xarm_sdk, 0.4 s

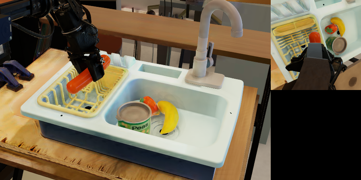R 356 1 127, 7 -33 -94, -30 -91 30, 25. Camera -172 -312 513, 76 31 -58, 38 -92 0
arm.set_servo_cartesian([355.7, 1.0, 126.8, 162.5, -9.3, -15.5])
arm.set_gripper_position(420)

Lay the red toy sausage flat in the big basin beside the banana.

arm.set_servo_cartesian([354.8, -10.6, 126.8, 163.3, -8.0, -14.4])
arm.set_gripper_position(315)
